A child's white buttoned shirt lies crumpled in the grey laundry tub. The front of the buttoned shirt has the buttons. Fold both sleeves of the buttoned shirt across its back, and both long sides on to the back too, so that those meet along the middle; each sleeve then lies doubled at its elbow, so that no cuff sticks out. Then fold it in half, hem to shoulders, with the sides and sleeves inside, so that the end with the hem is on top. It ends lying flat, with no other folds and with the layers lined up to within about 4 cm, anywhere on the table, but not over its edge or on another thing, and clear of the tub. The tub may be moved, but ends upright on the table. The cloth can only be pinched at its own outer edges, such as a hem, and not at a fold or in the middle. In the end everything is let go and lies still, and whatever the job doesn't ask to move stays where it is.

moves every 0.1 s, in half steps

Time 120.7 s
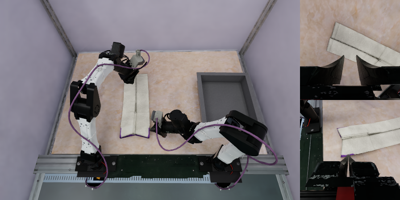C560 R495725333410539520522501598000 L473714406550583524546499411040

R489476505511494515500 L523474575544566512500
R492480501509494511500 L528490581537560495500
R495488498506496508500 L539516590519552468500
R497492497505496507500 L547532593505546446500
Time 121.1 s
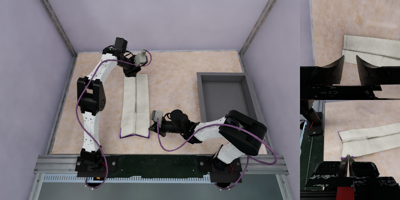C560 R494722333408535519520499598000 L477717420558578523519514403040

R497496499504496505500 L539540581508538438500
R497496499 L535540552514532437500
L534518514503524457500
L542492512495518474500
